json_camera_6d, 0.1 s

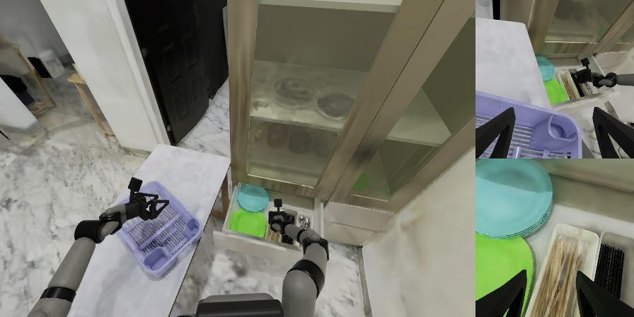R 221 332 1292, -1 -3 100, 100 1 1, 44. L -293 158 823, 64 -17 75, 77 16 -62, 71. Camera 986, 0 -67 -74
{"right": {"position": [0.221, 0.332, 1.292], "rotation": [0.007, -1.000, -0.027, 1.000, 0.007, 0.015], "gripper": 0.044}, "left": {"position": [-0.293, 0.158, 0.823], "rotation": [0.019, -0.972, -0.234, 0.769, 0.164, -0.618], "gripper": 0.071}}

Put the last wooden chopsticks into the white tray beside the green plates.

{"right": {"position": [0.224, 0.329, 1.291], "rotation": [0.004, -0.999, -0.034, 1.000, 0.003, 0.012], "gripper": 0.045}, "left": {"position": [-0.293, 0.158, 0.823], "rotation": [0.019, -0.972, -0.235, 0.769, 0.165, -0.618], "gripper": 0.072}}
